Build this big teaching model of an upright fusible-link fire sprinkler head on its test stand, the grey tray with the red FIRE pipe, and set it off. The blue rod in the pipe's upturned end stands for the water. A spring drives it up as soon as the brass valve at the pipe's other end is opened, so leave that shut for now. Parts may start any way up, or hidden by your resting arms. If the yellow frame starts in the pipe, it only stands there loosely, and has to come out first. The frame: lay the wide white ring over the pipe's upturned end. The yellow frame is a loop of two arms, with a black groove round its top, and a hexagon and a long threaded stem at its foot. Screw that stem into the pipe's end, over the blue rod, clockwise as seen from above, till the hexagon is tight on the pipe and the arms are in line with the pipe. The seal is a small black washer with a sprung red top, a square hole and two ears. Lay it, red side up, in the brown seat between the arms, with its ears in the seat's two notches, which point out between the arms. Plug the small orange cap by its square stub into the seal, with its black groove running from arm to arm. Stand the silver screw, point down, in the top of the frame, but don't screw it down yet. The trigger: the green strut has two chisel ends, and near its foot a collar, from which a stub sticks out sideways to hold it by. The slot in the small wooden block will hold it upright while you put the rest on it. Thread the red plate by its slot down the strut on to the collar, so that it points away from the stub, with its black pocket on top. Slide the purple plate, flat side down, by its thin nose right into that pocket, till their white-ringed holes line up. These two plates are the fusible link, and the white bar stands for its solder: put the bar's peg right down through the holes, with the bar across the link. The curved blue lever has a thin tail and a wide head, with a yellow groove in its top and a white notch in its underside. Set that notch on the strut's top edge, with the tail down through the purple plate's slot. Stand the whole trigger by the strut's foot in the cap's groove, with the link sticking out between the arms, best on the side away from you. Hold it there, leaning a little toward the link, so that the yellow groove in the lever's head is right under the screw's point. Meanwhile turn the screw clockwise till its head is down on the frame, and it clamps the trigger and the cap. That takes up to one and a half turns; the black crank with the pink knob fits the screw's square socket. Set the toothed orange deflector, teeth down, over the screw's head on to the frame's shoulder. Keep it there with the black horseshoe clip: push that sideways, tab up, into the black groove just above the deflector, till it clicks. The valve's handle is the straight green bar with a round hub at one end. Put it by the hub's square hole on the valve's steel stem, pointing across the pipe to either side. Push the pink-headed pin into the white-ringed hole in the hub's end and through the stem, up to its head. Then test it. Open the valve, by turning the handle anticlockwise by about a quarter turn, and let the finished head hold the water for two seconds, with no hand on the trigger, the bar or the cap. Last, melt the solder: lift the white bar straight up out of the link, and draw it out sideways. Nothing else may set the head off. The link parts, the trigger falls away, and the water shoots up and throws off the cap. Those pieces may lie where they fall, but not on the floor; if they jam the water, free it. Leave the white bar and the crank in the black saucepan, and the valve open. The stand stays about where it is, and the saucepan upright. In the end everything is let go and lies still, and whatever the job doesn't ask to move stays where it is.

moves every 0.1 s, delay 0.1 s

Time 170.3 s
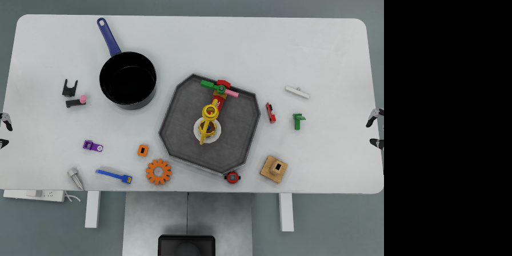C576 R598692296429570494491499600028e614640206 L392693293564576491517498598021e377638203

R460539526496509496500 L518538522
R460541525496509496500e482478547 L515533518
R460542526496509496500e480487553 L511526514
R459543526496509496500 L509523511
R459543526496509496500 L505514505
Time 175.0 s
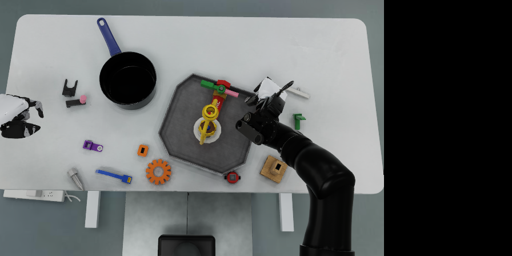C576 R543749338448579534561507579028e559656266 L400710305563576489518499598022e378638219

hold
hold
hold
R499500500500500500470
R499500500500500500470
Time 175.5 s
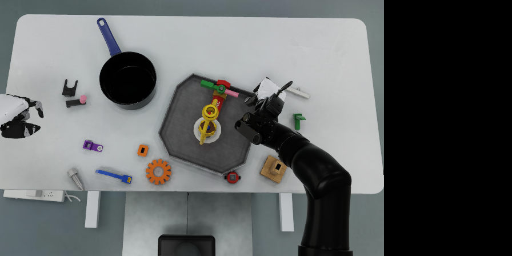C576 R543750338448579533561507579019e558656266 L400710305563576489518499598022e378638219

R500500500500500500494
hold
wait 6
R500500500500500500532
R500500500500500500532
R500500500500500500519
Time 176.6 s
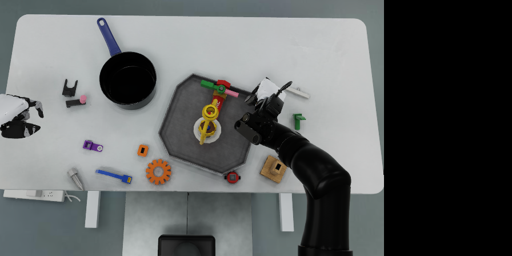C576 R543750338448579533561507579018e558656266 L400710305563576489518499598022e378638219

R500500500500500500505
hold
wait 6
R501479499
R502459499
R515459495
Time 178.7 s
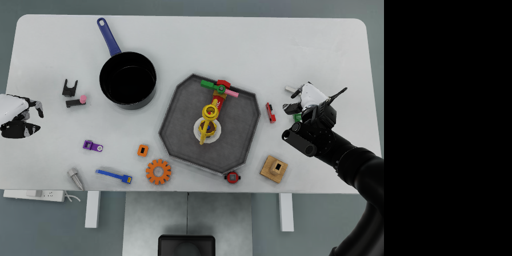C576 R566727325448579534561507579028e575629256 L400710305563576489518499598022e378638219

hold
hold
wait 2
R508495494501493501500
R517490489502486502500
R529485483503482503500
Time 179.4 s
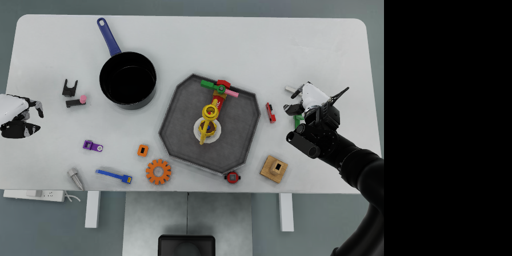C576 R568725324444578528551506586028e579628252 L400710305563576489518499598022e378638219

R533482480503478503500
R536480479503477504500
R536479480504477505500
R535481482504480504500
R533483484504481503500
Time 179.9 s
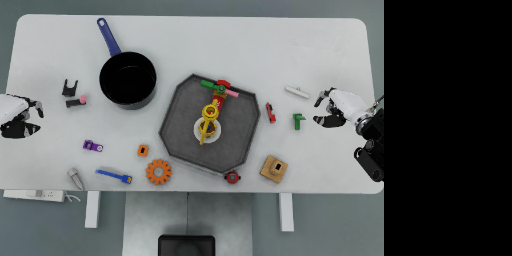C576 R583716314432573503509504600028e595625240 L400710305563576489518499598022e378638219

R526485487503484503500
R524490488502488502500
R518494490502490501500
R516496492501492501500e513514491
R509499495500496500500e511510492
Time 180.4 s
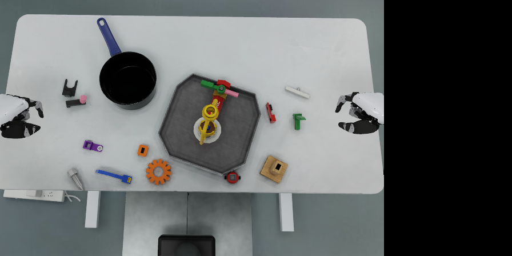C576 R592710309430571490485499599028e600628235 L400710305563576489518499598022e378638219

R506500498
R502502498
hold
hold
R505489491 L495488491
R510478482 L489476482
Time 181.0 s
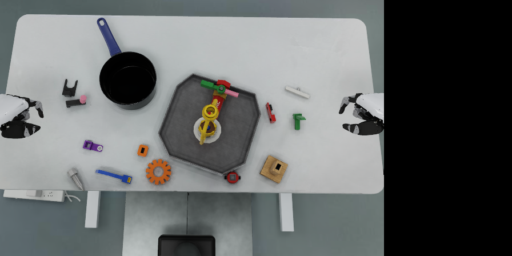C576 R594710307430571488483500599028e604631231 L400709304563576488518500598022e378638218

R514465476 L482462477
R515459472e519504445 L480457474
R513460478503500502500e520515447 L482461478
R510463484504501503500 L485467481502499500500
R508472487503500502500 L489474485
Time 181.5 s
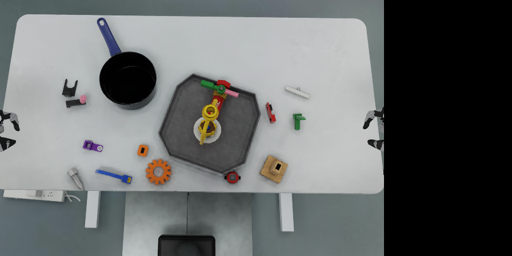C576 R602695294431571486483502598028e610630213 L392694291563577487519501598022e376638204

R504475492504500502500 L491479488
R501484497503500501500e513541485 L495488494
R504493499501500497500e517551485 L497495499
Re524565481 L499497501
Re526569481 L500498501
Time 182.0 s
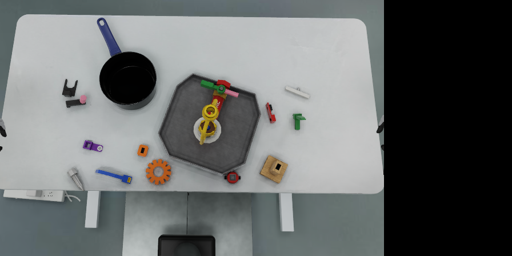C576 R604688291430570488483499599028e609627208 L390688287563577488518500598022e376639199

Re526569481 L500498501
Re526569481 L500498501
Re526568481 L500498501
Re526568481 L500498501
Re526568481 L500498501
Re526568481
Re526568481
Re525568481
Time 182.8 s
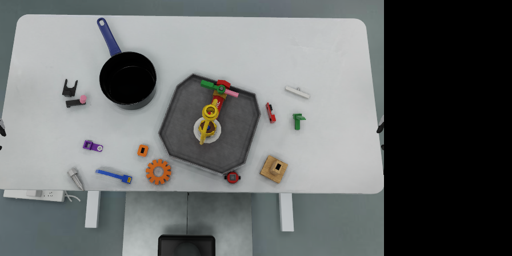C576 R604688291430570488483499599028e609627209 L390687287563577488518500598022e376639200

Re525568481
R489510508499503499500 L506512508
R479519517499506499500 L511524517
R467528523499509499500 L517537522
R463535526498511498500e493492524 L520541527
R459539526496510498500e487488537 L518538523
R461543525495510497500 L515533518
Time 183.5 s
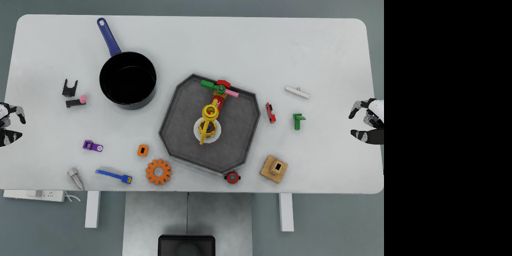C576 R588699304430572502500498600028e606626218 L396701300563577490518498598022e377638210

R460545524495511497500 L512527513
R460545524495511496500 L510523510
R458544525495510496500 L505514505
R458544525496510497500 L501508500
R458543526496510497500 L499504498
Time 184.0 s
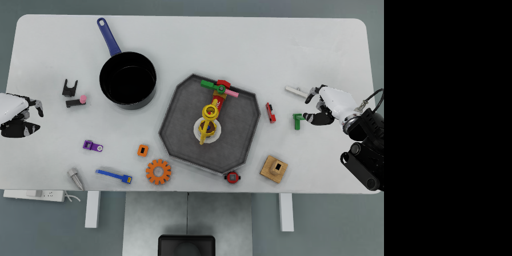C576 R570716318435575513521501598028e594626240 L400709305563577489518499598022e378638219

R458543526496510497500 L499503498
R459540526497509497500 L499503499
R460538524497509497500 L499503498
R467532520498508497500 L500503498
R471527516498506498500 L500503498
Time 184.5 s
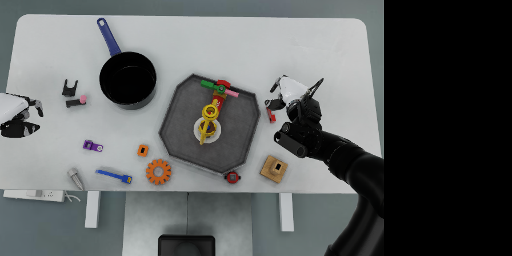C576 R549734333442578523541503591028e573639260 L400709305563577489518499598022e378638219

R479521513499505499500 L499502498
R481518510499503499500 L499502498
R490511504 L499503498
R495506499 L499503498
R499503498 L499503498
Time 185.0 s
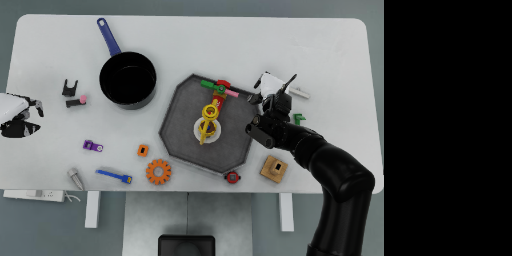C576 R542740337445579526545503589028e564647265 L400709305563577489518499598022e378638219

R500502498 L499502498
R500502499 L499502498
R500502499
R500502498
R499502498
R500502498
R500502499
R500502499
R500502499
R499502498
R499502498
R499502498
R499502498
R499502498
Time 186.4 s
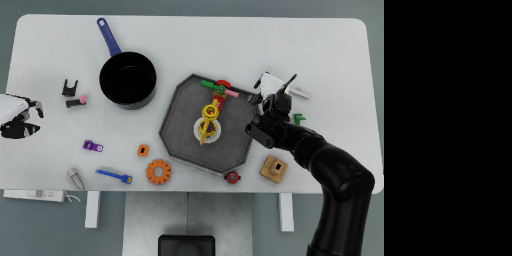C576 R542741337445579526546503589028e563647265 L400710305563577489518500598022e378638219

hold
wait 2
R502501502499504501500
R503501504497508503500
R501500504498505502500
R500499502
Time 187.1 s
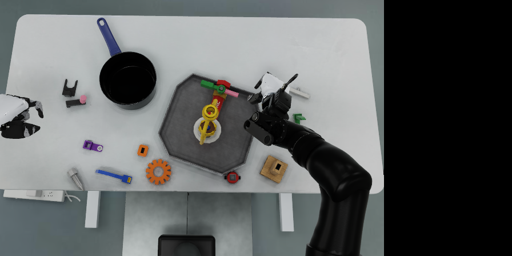C576 R543741338445579527551506586028e563649265 L400710304563577489518500598022e378638219

hold
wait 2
R500508500500502500500
R499517501500504500500
R498520500500505500500
R498518499500504500500
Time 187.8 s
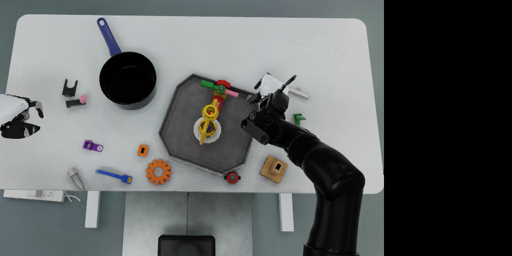C576 R543745338446579530555506583028e561652266 L400710304563577489518500598022e378638219

R499513499
R500510500
R500504501e494502501
Re495499501
hold
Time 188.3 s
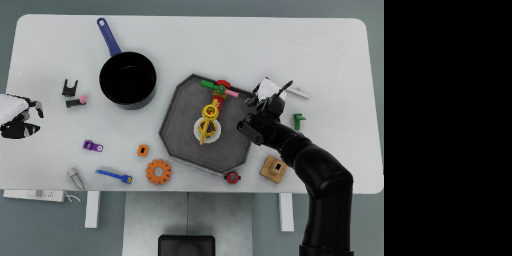C576 R543750338447579531558507581028e559656266 L400710304563577489518500598022e378638219

hold
R499499501500500500470
R499499501500500500470
R500500501500500500494
hold
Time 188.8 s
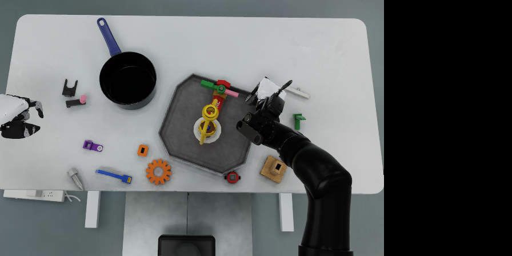C576 R543750338447579531558507582000e558656266 L400710304563577489518500598022e378638219

hold
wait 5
R500500500500500500532
R500500500500500500532
R500500500500500500521
R500500500500500500505
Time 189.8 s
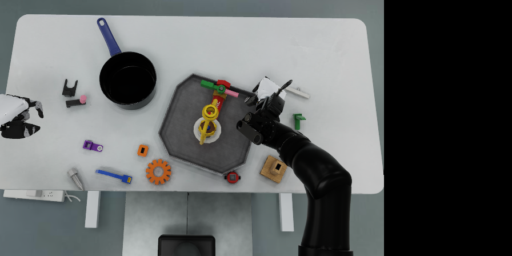C576 R543750338447579531558507582026e558655266 L400710304563577489518500598022e378638219

hold
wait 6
R501479499
R502458498
R516457496
R527471489
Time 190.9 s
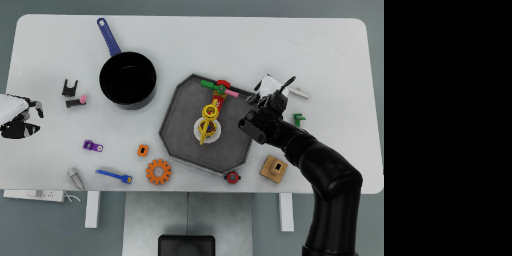C576 R543741337447579530557507582028e561648265 L400710304563577489518500598022e378638219

R536479482
R538477480e522468484
R534479483e517472485
R527480488
R520485490
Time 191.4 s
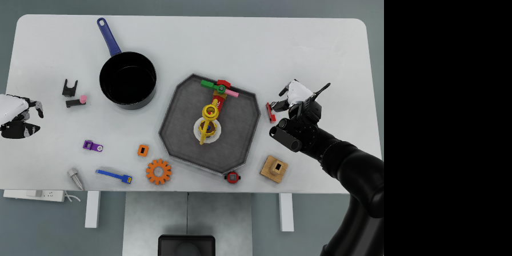C576 R560730328447579530557507582028e572634259 L400710304563577489518500598022e378638219

R518488491
R510493495
R504496500
hold
hold
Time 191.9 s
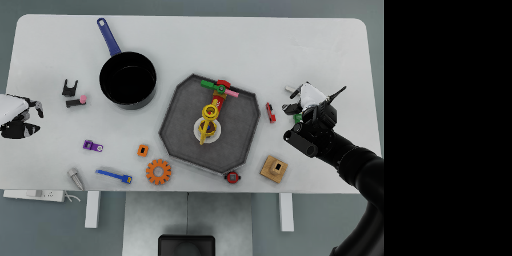C576 R565728326447579531558507581028e577630255 L400710304563577489518500598022e378638219

R509494495501493501500
R518489489502487502500
R530484483503483503500
R532481481504479504500
R536479479504479505500
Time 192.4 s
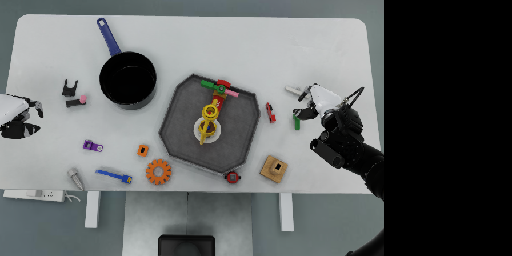C576 R572723321439577519536506593028e585627249 L400710304563577489518500598022e378638219

R537478480504479505500
R536479483504480504500
R533481484504482503500
R527485487503486502500
R523489489502488502500
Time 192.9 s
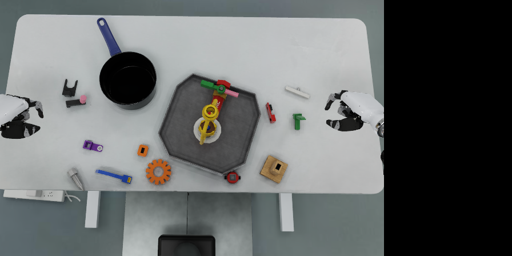C576 R587714312431572497497502600028e599627236 L400710304563577489518500598022e378638219

R518492491502490502500
R516494492501493501500e512513491
R509497495500496501500e510509492
R505499499
R501502499
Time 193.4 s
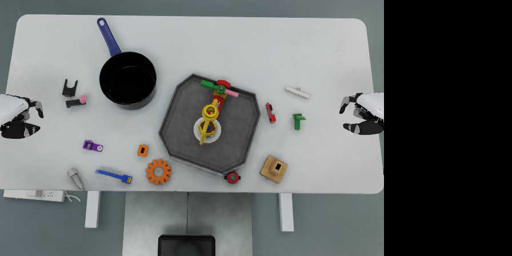C576 R594710308430570488483500599028e604631232 L400710304563577489518500598022e378638218

hold
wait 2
R505488491 L495489492
R509477482 L489477483
R514464476 L483463478
R515458473e519504444 L481456475
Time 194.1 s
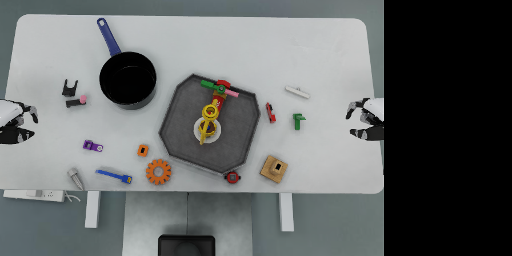C576 R597705302430570486482502598028e606631226 L397705299563577487519502598022e378638214

R513460478503501501500e520517445 L482460478
R510464483505501502500 L485467482
R507472486504501502500 L489475486
R504475491504501502500 L491479489
R499484498504500502500 L495487495
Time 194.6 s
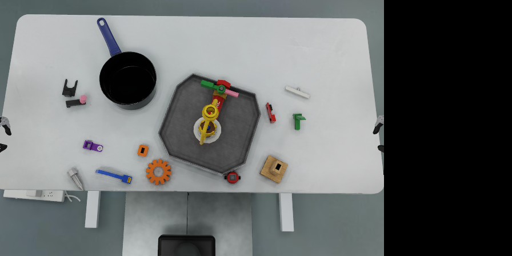C576 R605690290431572487484502599028e615640205 L390689287563577487519501598022e376639200

R497493502503500502500e501505498 L498494500
Re499494501 L499498501
R501503499 L499498501
R501502499 L500498501
L500498501
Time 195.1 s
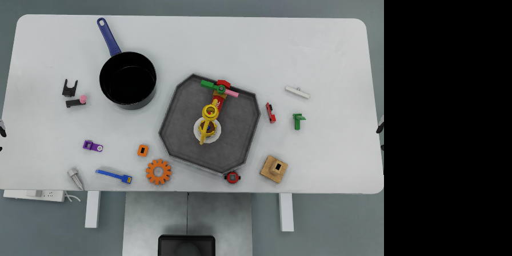C576 R604688290430570489484499599028e616645203 L390688287563576488518500598022e376639199

L500498502
L499498502
L499498502
L500498501
L501498501
L501498501
L500498502
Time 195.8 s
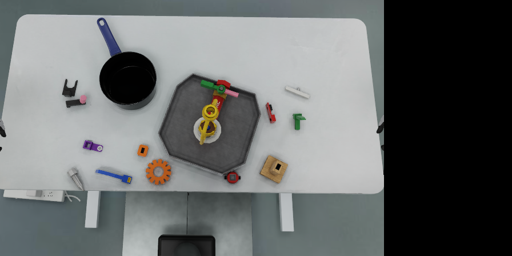C576 R604688290430570489484499599028e616646203 L390688287563576488518500598022e376639200

L500498502
L500498502
L500498502
L500498502
L500498501
L500498501
L500498502
L500498502
L500498501
L500498501
L500498502
L501498502
R491507499501498493500 L506510510
R483513497502497486500 L512522519
R471517496503493482505 L517535524
R466522495503490478505e500505491 L520539528
R464525494503487478507e499490495 L518536525
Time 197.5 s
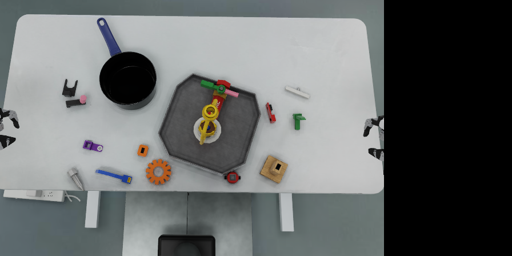C576 R598693290449585489478500597029e617652201 L394697295564576490517498598022e377638206

R465530490500486478506 L516531520
R467530490500484479508 L512524516
R465526493501481480507 L510520513
R466526493500479482508 L505512507
R467526492499477483507 L502506502
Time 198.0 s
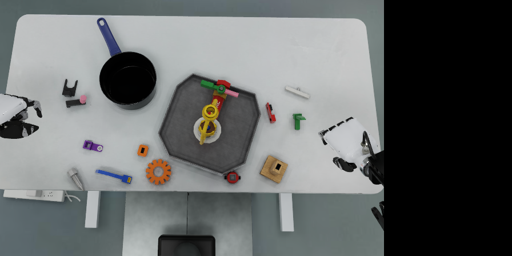C576 R579708286491599486449508586038e615642206 L400709305563577489518500598022e378638219

R468527491498476485508
R468528491498475487507
R470528491497474489508e484483540
R470528491496474491506e483490540
R469528491496474495507
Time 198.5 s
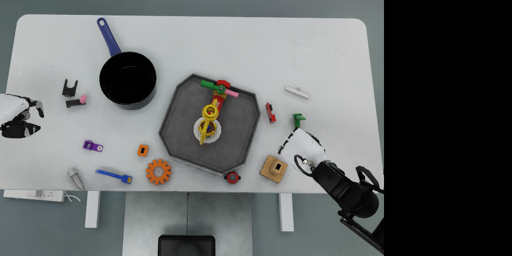C576 R565719284517598488422521559046e607629222 L400710305563577488518500598022e379638220

R470527491496473496505
R471526492496473498500
R471526493496473500500
R472526493495474503500
R472525493495474504500
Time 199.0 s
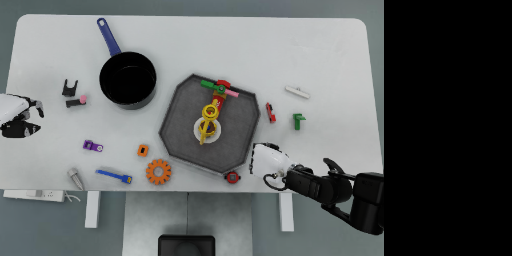C576 R549732280524597494404525515049e598630239 L400710305563577489518500598022e379638220

R473524494495474506500
R473524494495475507500
R476524495495478508500
R476522494494479509500
R481519495495483508500
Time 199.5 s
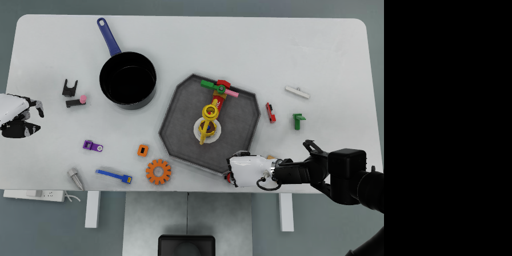C576 R535743277514599494406511469049e590639252 L400710305563577489518500598022e379638220

R484516497497487506500e497529510
R488512497497490505500e501526505
R490510497497493505500
R494506499499496503500
R497502500
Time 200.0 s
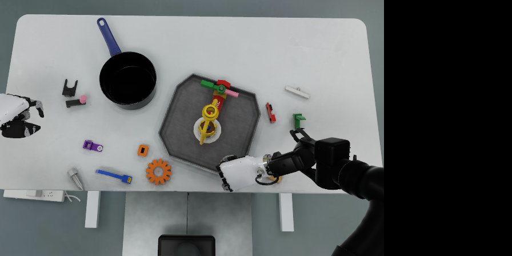C576 R528749275506599491413500450049e587650257 L400710305563577489518500598022e379638220

hold
hold
hold
R499507500
R499516500
R499518499
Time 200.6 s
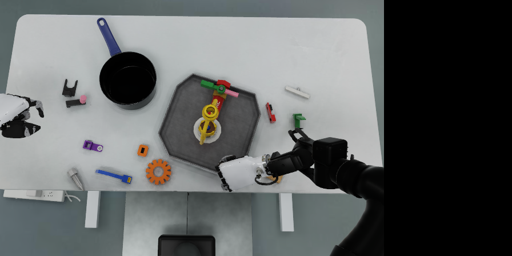C576 R528751275505599491414500450049e587652257 L400710305563577489518500598022e379638220

R499516499e503520498
R499512499e505517497
R502510498
R502505499
hold
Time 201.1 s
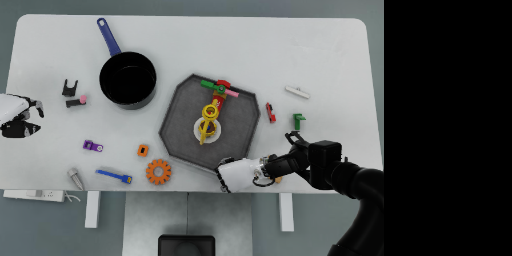C576 R528758275505599491414499449049e587659257 L400710305563577489518500598022e379638220

hold
hold
R500500501499501500460
R500501501499501500460
R500501500500500500470
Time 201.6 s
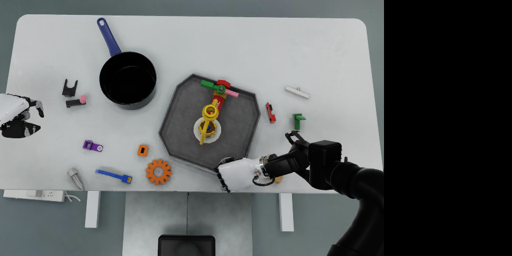C576 R528758275505599490413499450035e587659257 L400710305563577489518500598022e379638220

R500500499500500500470
R500500499500500500470
hold
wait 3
R501490500
R500480500
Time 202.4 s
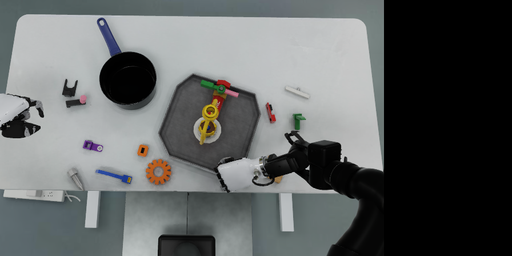C576 R528757274505599490413499450035e587658257 L400710305563577489518500598022e379638220

R499474502
R500473503
R500484503
R500494503e505499496
Re504503497
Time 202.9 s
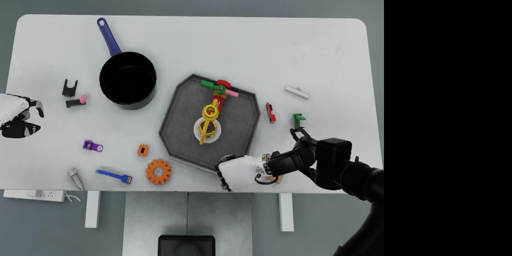C576 R527748275505599490413499450035e589652256 L400710305563577489518500598022e379638220

hold
hold
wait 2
R489490496499503505490 L513493499499501495500
R477480492497505510490 L526487498498501489500
R471465493495509516490 L542479496498502483508
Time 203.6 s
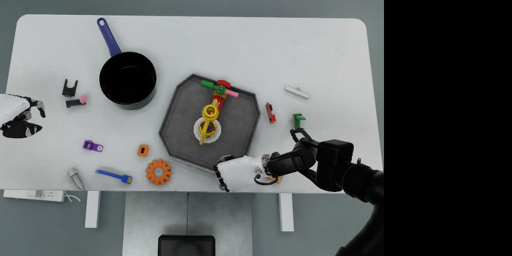C576 R523744273498599488412492453035e592653253 L404708304569572488518500598022e379638220

R469455496494512521490 L549475495498503480508
R475449503494513523490e522505480 L551474494498504479510
R481448506494512522490e523509478 L551474494498503479508
R489449510494513522490 L553475493497503479510
R492449513493513522490 L553475493497504479508
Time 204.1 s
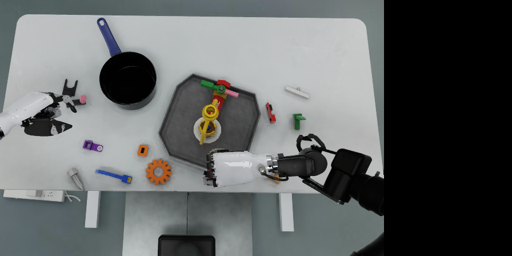C576 R511720274460590481414456474035e600654247 L428695303589543484520495598032e379639221

R496448517493513522490 L552476494498504479510
R498448519494513522490e514515481 L553476493498504478508
R502452521494513522490e513519481 L553477492497504478508
R505455521493513523490 L554476492497504479506
R506458521493513523490 L554476491497504479500e505517519
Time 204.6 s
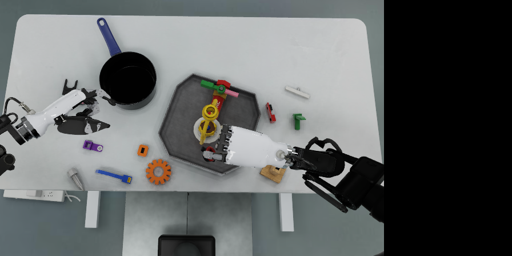C576 R508693284424563484436423500035e606659239 L454682302598505479521489597043e381642228

R505459520493513522490 L555476491497504478500e507522521
R504463519492513522490 L552484490495503479500
R503466517493512523490 L554480490496504478500
R500473513493511522490 L551478490497505479500
R498479510493511521490 L548481490497505481500
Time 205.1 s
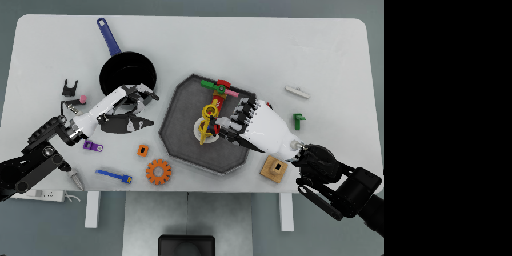C576 R510670295403524501477406523035e607673233 L482668300590464475520483597044e386653240

R496486505494508518490e487543491 L540484492498504485500e517535518
R495492502495506515490 L534486493498503488500e515537513
R495497501496505511490 L527502495496501493500
R495497499497504510490 L527505493498501497500
R497498499498502506490e490519495 L516501495
